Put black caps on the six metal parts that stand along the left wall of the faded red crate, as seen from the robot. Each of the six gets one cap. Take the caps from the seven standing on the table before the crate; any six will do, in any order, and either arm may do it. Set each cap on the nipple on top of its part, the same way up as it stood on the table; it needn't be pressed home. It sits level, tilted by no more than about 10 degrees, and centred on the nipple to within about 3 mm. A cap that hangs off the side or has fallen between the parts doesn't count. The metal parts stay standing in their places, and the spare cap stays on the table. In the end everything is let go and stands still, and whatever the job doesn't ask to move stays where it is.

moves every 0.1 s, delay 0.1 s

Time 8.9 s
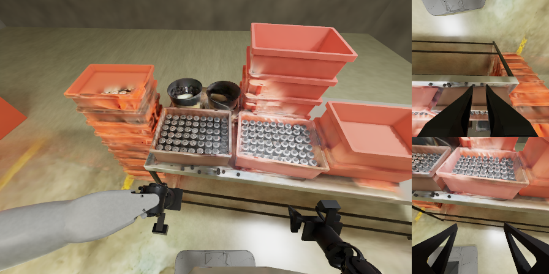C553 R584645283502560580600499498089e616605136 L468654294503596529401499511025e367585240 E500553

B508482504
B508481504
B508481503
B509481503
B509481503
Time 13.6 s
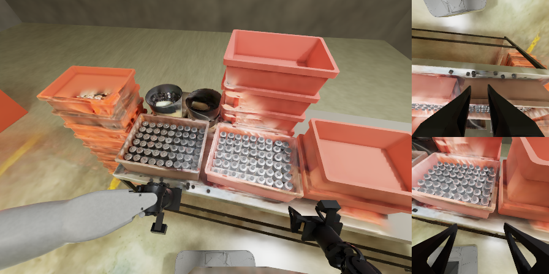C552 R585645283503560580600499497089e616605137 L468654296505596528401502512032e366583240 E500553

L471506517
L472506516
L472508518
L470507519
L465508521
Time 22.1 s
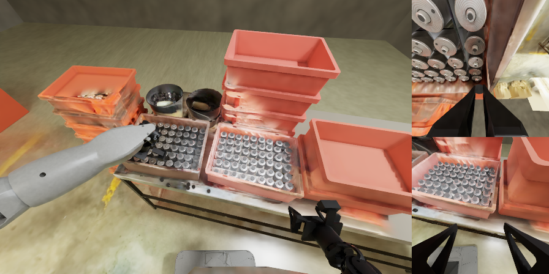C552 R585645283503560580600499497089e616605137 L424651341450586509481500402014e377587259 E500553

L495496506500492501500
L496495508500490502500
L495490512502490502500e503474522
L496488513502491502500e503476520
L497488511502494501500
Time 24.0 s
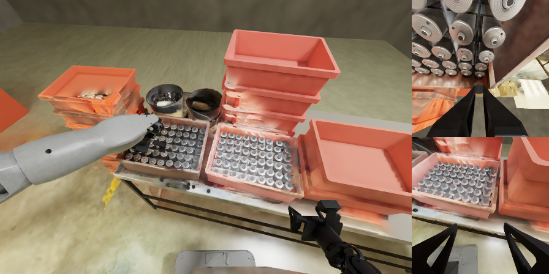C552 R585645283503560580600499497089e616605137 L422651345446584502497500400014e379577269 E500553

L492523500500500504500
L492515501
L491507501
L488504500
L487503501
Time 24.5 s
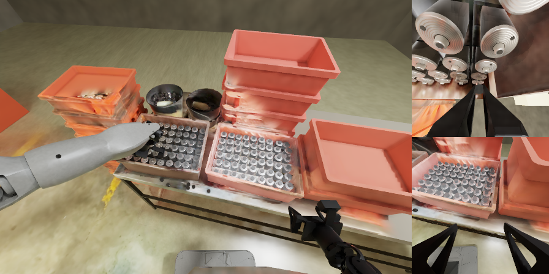C552 R585645283503560580600499497089e616605137 L418659345443582502497500400014e380580269 E500553

L490503500
L494503500
L495503501
L494502502
L493502501
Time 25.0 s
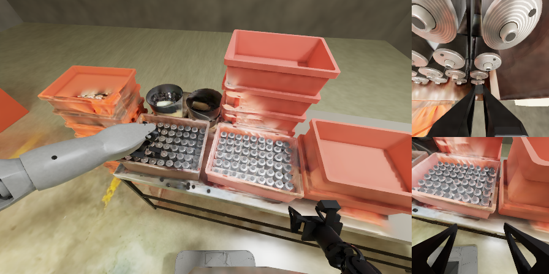C552 R585645283503560580600499497089e616605137 L414660345443582502497500400014e378580267 E500553

L493503501
L493503501
L496502501
L498501501
hold
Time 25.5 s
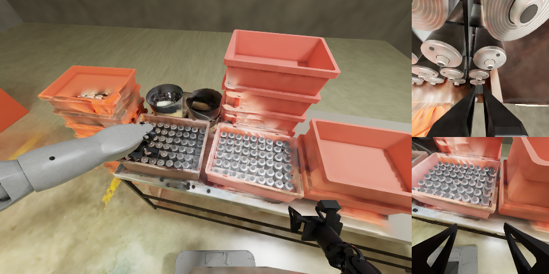C552 R585645283503560580600499497089e616605137 L411661345443582502498500400014e378580266 E500553

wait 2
L496501502
L493502502
L491502502
L493502501
L494502501
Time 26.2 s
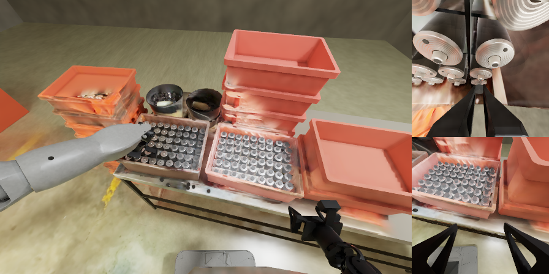C552 R585645283503560580600499497089e616605137 L409661346443582502497500400014e377580265 E500553

L494503501
L493504501
L494503500
L497501499
hold
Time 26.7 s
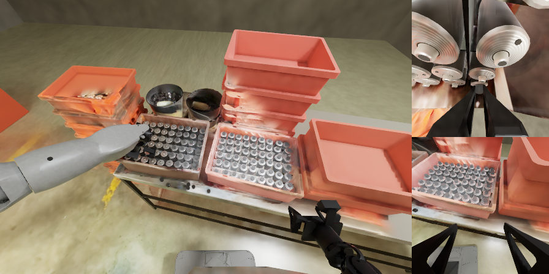C552 R585645283503560580600499497089e616605137 L407663346443582502497500400014e377580265 E500553

hold
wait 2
L499500500500501500514
L500500501500501500508
hold
hold
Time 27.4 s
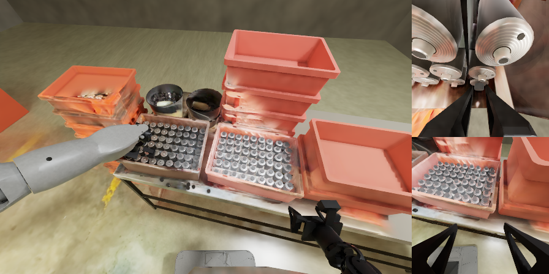C552 R585645283503560580600499497089e616605137 L406663346442582502497500400023e377580264 E500553

hold
hold
hold
L501489500
L502478500
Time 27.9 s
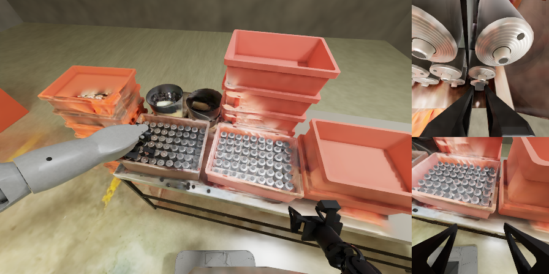C552 R585645283503560580600499497089e616605137 L406663346442582502497500400022e376580264 E500553

L515465500500499495500
L527457502501500491500
L532466496501506492500
L529478488501511494500
L524492479499516496511
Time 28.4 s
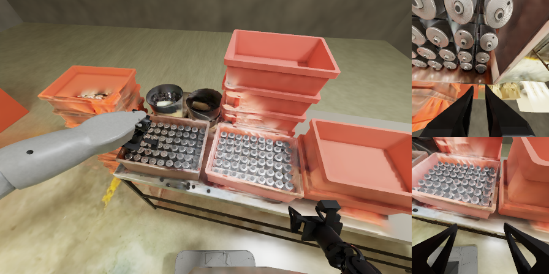C552 R585645283503560580600499497089e616605137 L417647346451587505492501400022e374575264 E500553

L518498478499518498511e489488487
L515500478499519498506e489488487
L516496480499519498500
L516493484501519498500
L517497481500519498500
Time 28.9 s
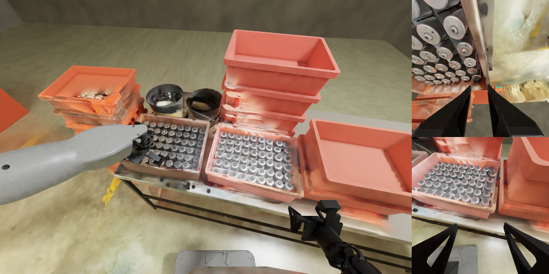C552 R585645283503560580600499497089e616605137 L427646335459590517460499408032e370571257 E500553

L517500478499519498500
L516501478499519498500
L516501478499519498500
L516500478499519499500
L516499478498519499500
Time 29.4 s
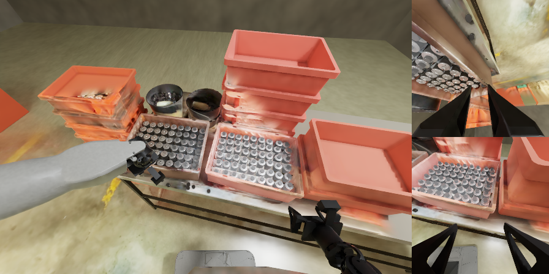C552 R585645283503560580600499497089e616605137 L437646325471591528431500428032e366569250 E500553

L517500478498520499500e495504484
L517500479499519499500e495505483
L518503475498521499500
L518507472496520499500
L517505478497519499500
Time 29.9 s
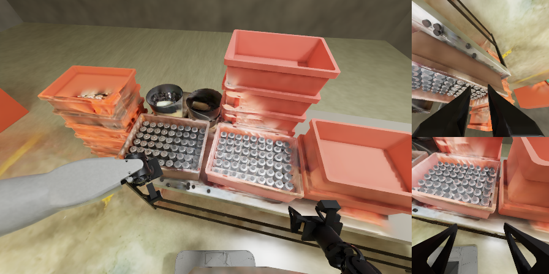C552 R585645283503560580600499497089e616605137 L446646314484593532410500457032e363570244 E500553

L516510486499519499500
L515517488498519499500
L509526494497519500500
L505529503497519500500e503514497
L501531510497518501500e504516499
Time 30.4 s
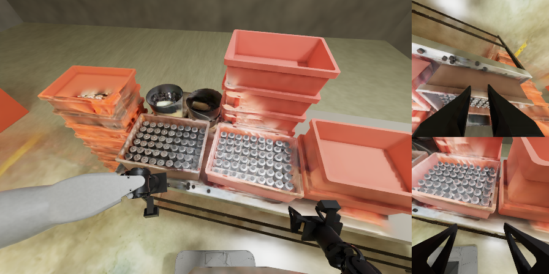C552 R585645283503560580600499497089e616605137 L454652307497595532401501488032e363570241 E500553

L502536507496521500500
L500539503497512500500
L499530506
L502522509
L504518507
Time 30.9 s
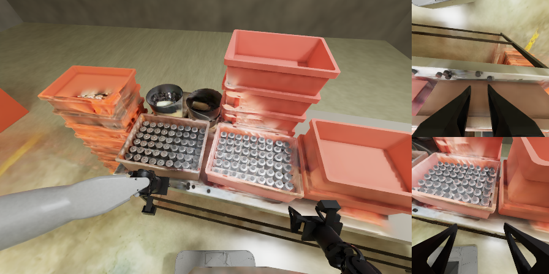C552 R585645283503560580600499497089e616605137 L454669312504596529401500512032e365577242 E500553

L502513504
L501512502e504511499
L501511503e504511499
L500512500
L502511498
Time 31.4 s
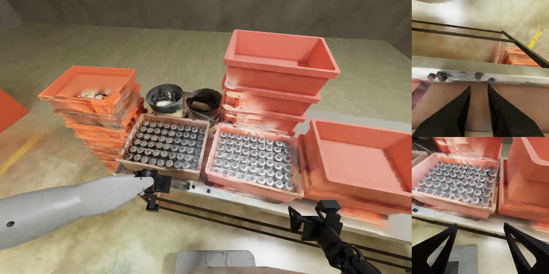C552 R585645283503560580600499497089e616605137 L455674314504595530401501511032e367581244 E500553

L501508503
L501508504
L501507503
L501504501
L501502500
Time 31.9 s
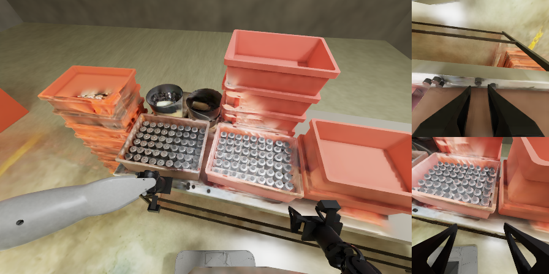C552 R585645283503560580600499497089e616605137 L455678315504596529401501511032e368583245 E500553

hold
hold
L501502503
L501503505
L502503506
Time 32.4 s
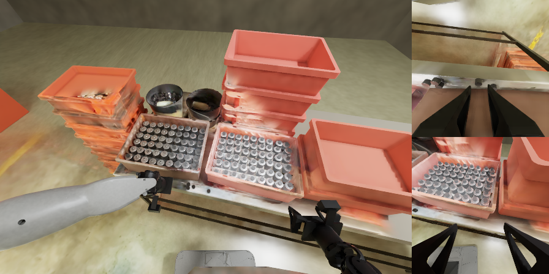C552 R585645283503560580600499497089e616605137 L455679315504596529401501512032e369584245 E500553

L502503506
L502504506
L501505504
L501506502
L500505500
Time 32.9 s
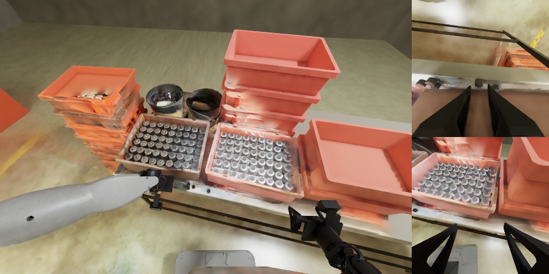C552 R585645283503560580600499497089e616605137 L456681318504595529401501512032e370585247 E500553

L500506499
L500507500
L500506500
L500505500
L500504500
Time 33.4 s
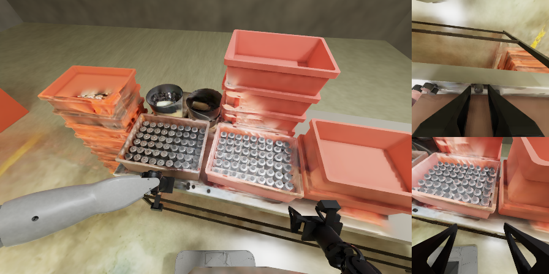C552 R585645283503560580600499497089e616605137 L456684318504596529401501512032e371586247 E500553

L500504500
L500500500
hold
L500500500
L500499500
L500500500500500500495
L500500500500500500495
L500500500500500500490
L501500499500500500490
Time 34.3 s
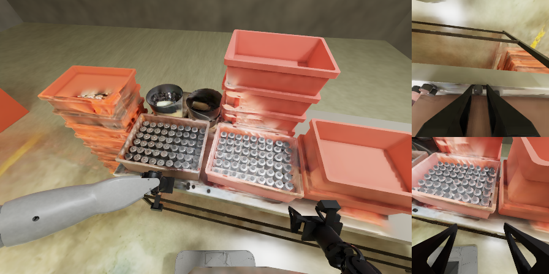C552 R585645283503560580600499497089e616605137 L455684318504596529401500512026e371586247 E500553

L501500499500500499490
L502500499500500499491
L503500499500500499492
L502500499500500499493
L502500500500500499493
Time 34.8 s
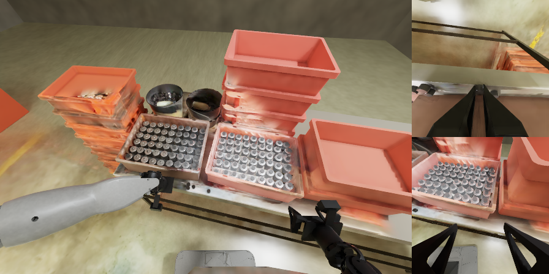C552 R585645283503560580600499497089e616605137 L454684318503595530401500511014e371586247 E500553

L502500500499500499495
L502500499499501499495
L502489496500501499505
L502479494
L497463489
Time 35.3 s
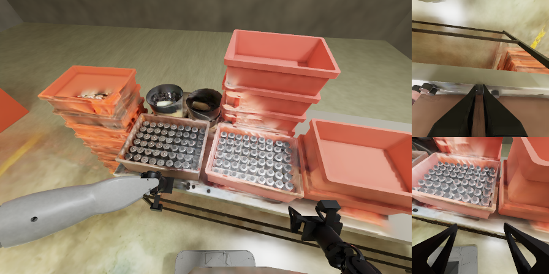C552 R585645283503560580600499497089e616605137 L456683316505596529401502512013e370585246 E500553

L491451489
L490449490502494502500
L490453490502488503500
L493459490503484502500
L496462490503482501500
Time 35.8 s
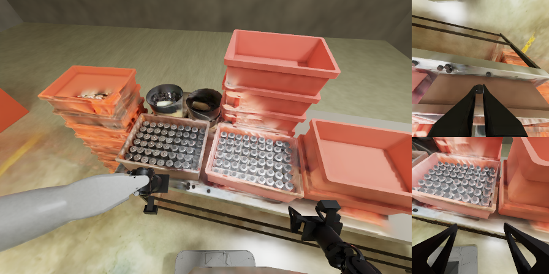C552 R585645283503560580600499497089e616605137 L454661310501595531400501500013e365577241 E500553

L490465499503481501500e497496493
L486467507503481502500e498497496
L482482513502481502500
L481493517501481502500
L480495528503480503500
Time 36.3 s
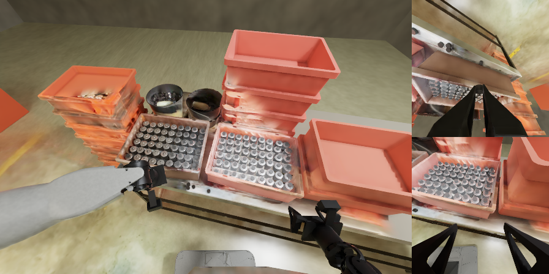C552 R585645283503560580600499497089e616605137 L451647312490594534405501468013e364576241 E500553

L482496530503480503500
L484499527502481502500
L484499527502481502500
L482498528502480503500
L483498528501480503500
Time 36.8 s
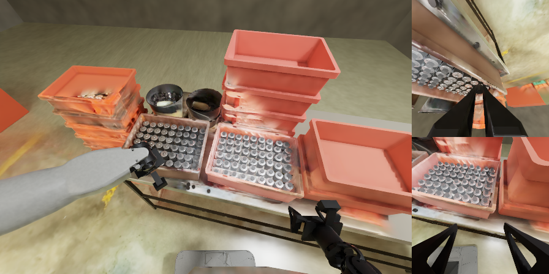C552 R585645283503560580600499497089e616605137 L442646326475591532422501437013e368579248 E500553

L484498528501481502500
L484498528502481502500
L483498527501480503500
L484498527501480503500
L485497529501480503500
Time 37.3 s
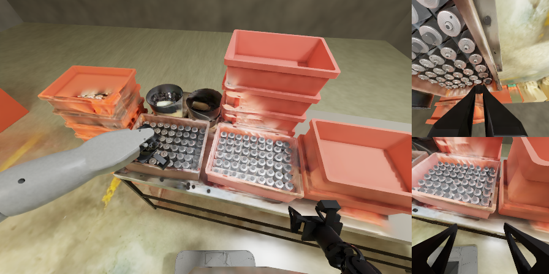C552 R585645283503560580600499497089e616605137 L434647340461589523449500414013e374583257 E500553

L484496528501481503500e514497526
L483500527501481503500e513494526
L483500528501480504500
L483509521501488505500
L488519510501497506500
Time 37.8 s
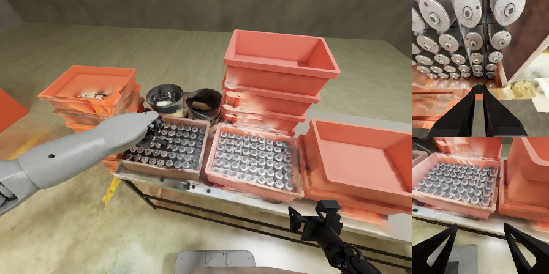C552 R585645283503560580600499497089e616605137 L426648354451586511479501402013e380584267 E500553

L489523500499499506500e503498506
L490520498499499505500e502495506
L492506505500499503500
L491496509
L490498504
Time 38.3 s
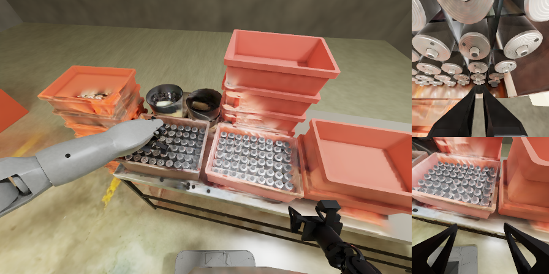C552 R585645283503560580600499497089e616605137 L422657355444582511480500402013e383585270 E500553

L489501500
L489502499e496491500
L488502498e495489501
L488498501
L490495505
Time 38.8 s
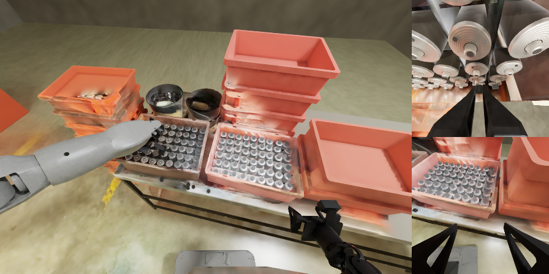C552 R585645283503560580600499497089e616605137 L419660355444582511479499402013e382583270 E500553

L492497501
L495498498
L496498498
L497498498
L497498498
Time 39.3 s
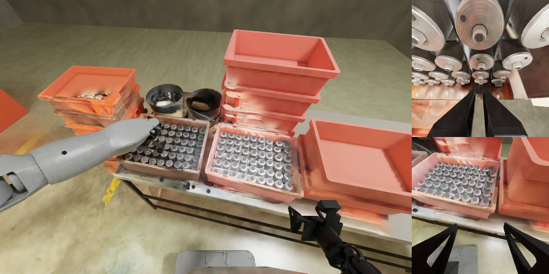C552 R585645283503560580600499497089e616605137 L417659356444582512480501402013e382582270 E500553

L497498498
L498499499
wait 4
L500500500
L499500500
L499501500
hold
L496502500e498494501
L494503500e498493501
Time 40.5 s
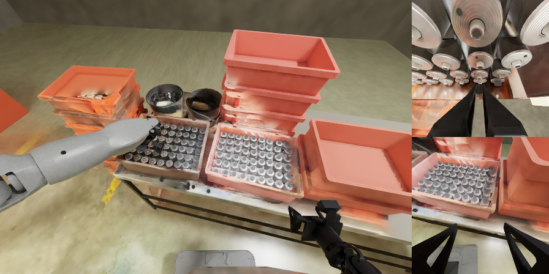C552 R585645283503560580600499497089e616605137 L417659356444582511481499402013e382582270 E500553

L493500503
L493500504
L493503502
L495503500
L496502500
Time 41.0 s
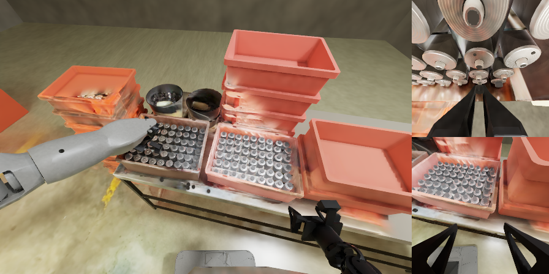C552 R585645283503560580600499497089e616605137 L414660356444582511481500402013e381580270 E500553

L498501500
hold
hold
L497503501
L494505501
L492506500
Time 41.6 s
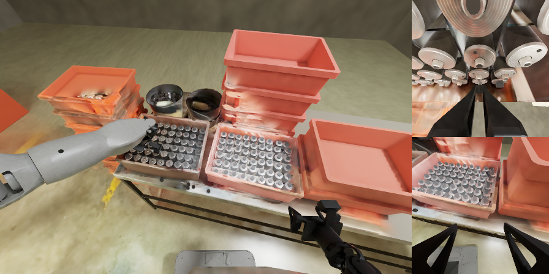C552 R585645283503560580600499497089e616605137 L413661357444582511481500402013e381580270 E500553

L495503500
L495502500
L495503501
L493504501
L494503500
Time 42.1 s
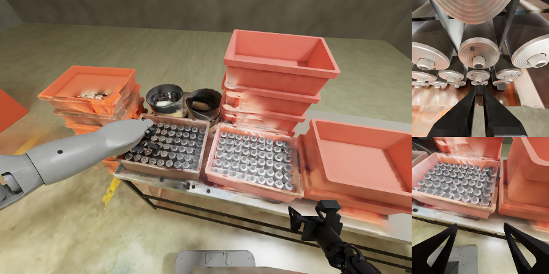C552 R585645283503560580600499497089e616605137 L410662357444582511481500402013e380581269 E500553

L497501500
hold
hold
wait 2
L500500500500500500514
L500500500500500500508
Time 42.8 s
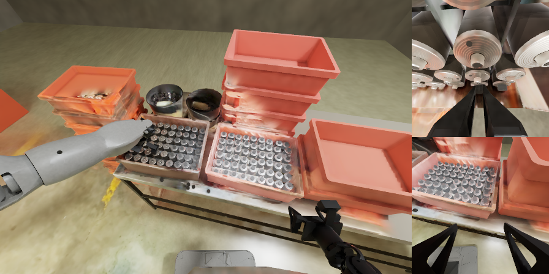C552 R585645283503560580600499497089e616605137 L409663357444582511481500402015e380581269 E500553

hold
hold
hold
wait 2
L502489500
L503479499
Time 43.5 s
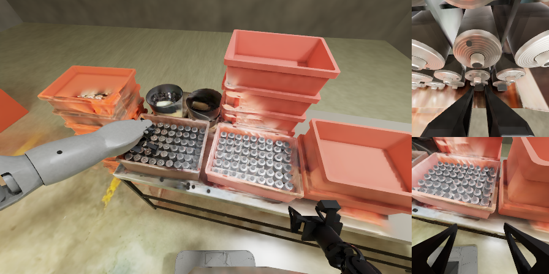C552 R585645283503560580600499497089e616605137 L409663357444582511481500402021e380580269 E500553

L513466498500499496500
L527457497500500492500
L531464490499506492500
L528476483499511494500
L514491485499507497500
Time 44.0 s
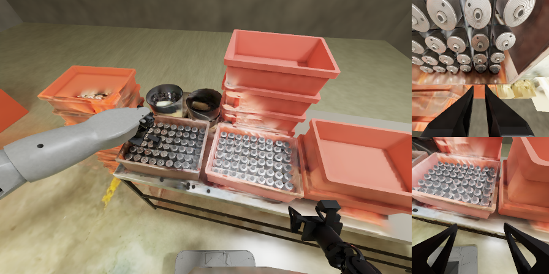C552 R585645283503560580600499497089e616605137 L419647355452587512477501403021e377575267 E500553

L509499483499510498512e490488491
L512500481499516498512e488488486
L513495475498519498507
L513494478500519497500
L512499476499519498500
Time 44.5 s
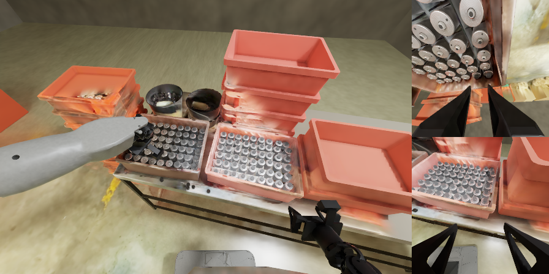C552 R585645283503560580600499497089e616605137 L426646345461589522452500412032e371571261 E500553

L511501473498519499500
L512501473498519499500
L513500475498519498500
L512500475498519498500
L512500475498519499500e491500477
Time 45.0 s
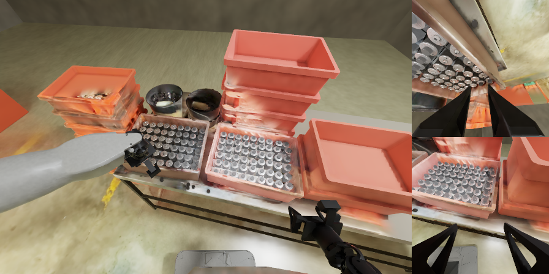C552 R585645283503560580600499497089e616605137 L432646334472591530427500431032e366568252 E500553

L512500474498518499500e492501478
L514503471497520499500
L513506469496520499500
L512503474497519500500
L512508479498518500500
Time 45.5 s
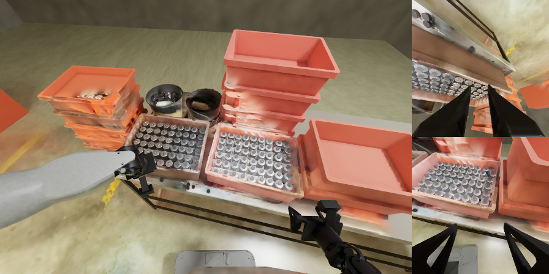C552 R585645283503560580600499497089e616605137 L440646322486593534408500461032e362567242 E500553

L513515482498519499500
L509526490496519500500
L505531499496518500500e503514500
L502532508497518501500e505516502
L502538507497521500500
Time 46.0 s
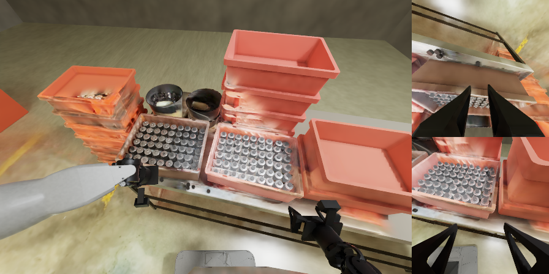C552 R585645283503560580600499497089e616605137 L445655316499595532400500497032e362569239 E500553

L501541503496512501500
L501531505498503501500
L504522508
L504518507
L501514504
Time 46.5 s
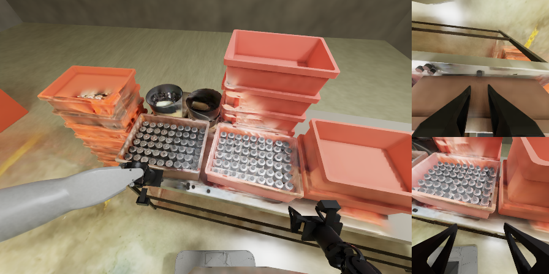C552 R585645283503560580600499497089e616605137 L446670320504596529401500512032e365575242 E500553

L501512502e504511500
L502510503e504511500
L502512500
L503512498
L502508502
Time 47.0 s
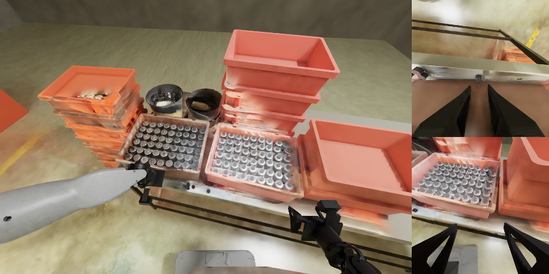C552 R585645283503560580600499497089e616605137 L446675321504596529401500511032e366579243 E500553

L502507503
L502507502
L502504501
L502502500
hold
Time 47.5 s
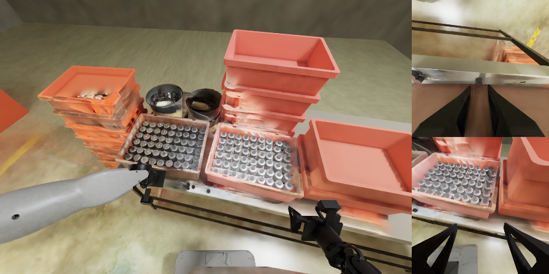C552 R585645283503560580600499497089e616605137 L446678322503596529401500512032e367581244 E500553

hold
L501502503
L502504505
L501503505
L502503504
L501504504
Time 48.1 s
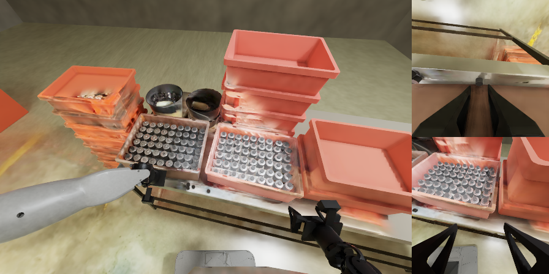C552 R585645283503560580600499497089e616605137 L447679323504596529401500512032e368581245 E500553

L500506503
L500507501
L500506499
L500506499
L500506500
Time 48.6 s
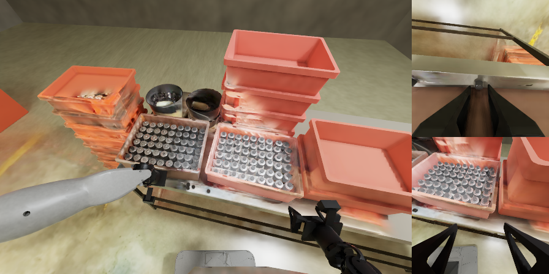C552 R585645283503560580600499497089e616605137 L447682324504596529401500512032e369583246 E500553

L500505500
L500504500
L501504500
L500505500
L500505500
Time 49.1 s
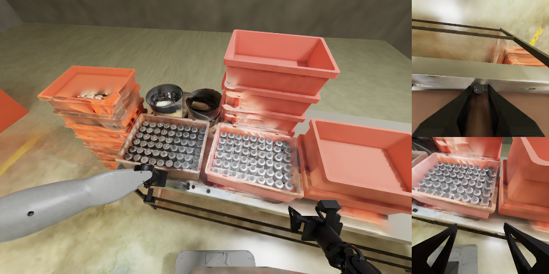C552 R585645283503560580600499497089e616605137 L447684324504596529401500512032e369584247 E500553

L500500500
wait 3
L500501500500500500495
L500501500500500500495
L500501500500500500490
L501501500500500499490
L502500499500500499490
